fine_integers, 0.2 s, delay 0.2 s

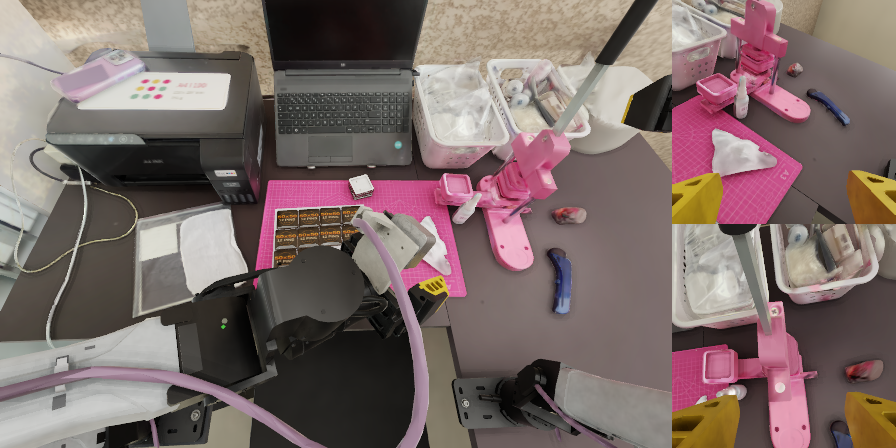R 338 -438 326, 68 -7 -73, -14 -99 -3, 53. L 174 -110 235, 44 -85 -30, -83 -51 22, 65. Camera 56 0 562, 48 -3 -88, -3 -100 2
33785,-43807,32579,28954,-2246,11397,5319,17381,-11026,23462,18855,-8680,12040,6459

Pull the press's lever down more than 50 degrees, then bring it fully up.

39141,-42660,39662,27764,-1244,13769,5440,17368,-11032,23469,18850,-8676,12029,6591
